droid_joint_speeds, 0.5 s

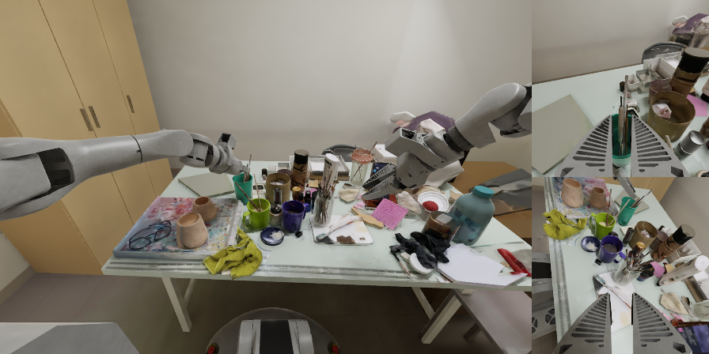R joints 65 -83 -158 -112 44 -24 41, 303 -283 228, 42 41 -81, 89 -36 28, 35. L joints 9 45 85 -82 -91 28 20, 548 123 169, 76 -26 -59, -34 -94 -2, 29. Base. Camera -237 25 593, 86 0 -50, 0 -100 -1

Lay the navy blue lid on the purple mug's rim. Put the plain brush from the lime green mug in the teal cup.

[-0.28, 0.13, 0.20, -0.38, 0.79, -0.42, -0.98, 0.57, -0.06, 0.10, -0.04, -0.10, -0.13, 0.13, -0.02, 0.75, 0.000, 0.000, 0.000]
